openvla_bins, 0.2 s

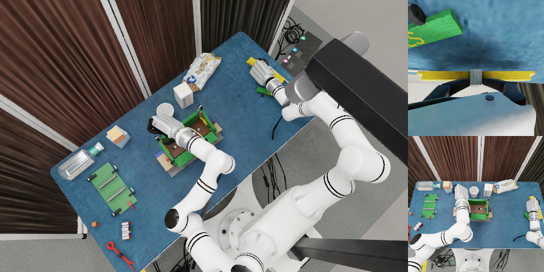R 283 -305 1329, 40 -22 89, -78 -59 21, 17, tips -9 80 128, -8 121 133, -15 88 81, -33 87 76, -52 92 73. L -155 4 1031, -39 49 78, -54 -81 24, 42, tips -7 67 139, -6 130 146, 6 89 89, 23 90 84, 42 97 82. Camera 1201, 0 -33 -94

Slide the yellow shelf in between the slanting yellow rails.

126 132 113 122 125 119 0 128 129 128 128 128 128 128 128 128 128 128 128 128 128 128 115 146 123 126 125 133 136 128 126 128 128 130 129 128 128 128 128 128 128 128 128 128
